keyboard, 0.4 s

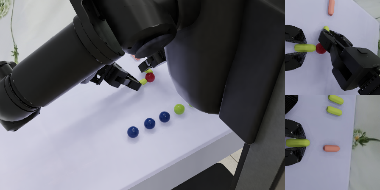R 11 806 947, -34 81 48, 81 -1 59, 17. L -16 804 865, 55 72 43, 62 0 -79, 17. Camera 823, 0 70 71, 100 0 0

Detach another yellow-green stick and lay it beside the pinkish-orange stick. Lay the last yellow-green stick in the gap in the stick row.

R> d5 r38 w4 x11 L> x10
